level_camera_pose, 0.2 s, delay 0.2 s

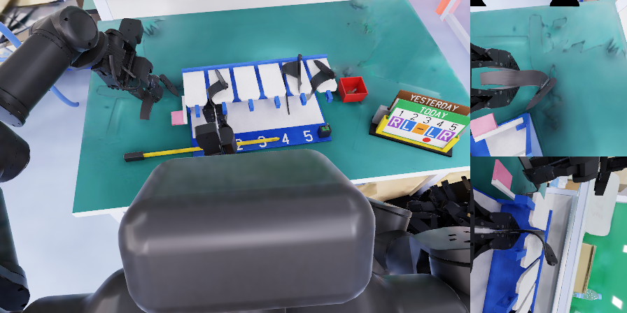R -59 684 563, -14 9 98, 97 -17 16, 5. L -245 700 600, 0 96 29, 99 5 -16, 32. Camera 775, 0 87 50, 100 0 0
R485671391486509598597483516005 L439675400500596529599505484032

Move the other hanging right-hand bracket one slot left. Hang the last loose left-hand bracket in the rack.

R485671391486509599597482516018 L439675400500596529599505484000
